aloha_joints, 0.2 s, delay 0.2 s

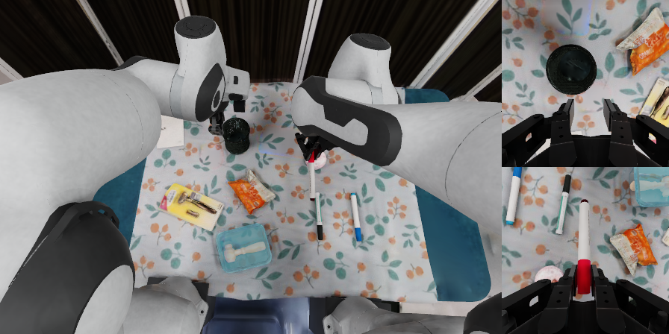R joints 14 0 3 -136 13 124 128, 412 -82 185, -24 12 -96, -26 95 18, 15. L joints -2 -1 -7 -138 -2 136 33, 476 174 186, -2 -1 -100, -100 -7 2, 36. Camera 98 36 890, 35 5 -94, 11 -99 -2
[-0.027, -0.017, -0.128, -2.411, -0.027, 2.376, 0.582, 0.42, 0.240, -0.002, 0.060, -2.378, 0.221, 2.160, 2.236, 0.18]

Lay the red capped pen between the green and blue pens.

[-0.056, 0.197, -0.133, -2.241, 0.035, 2.432, 0.483, 0.42, 0.213, 0.129, 0.026, -2.342, 0.134, 2.047, 2.319, 0.00]
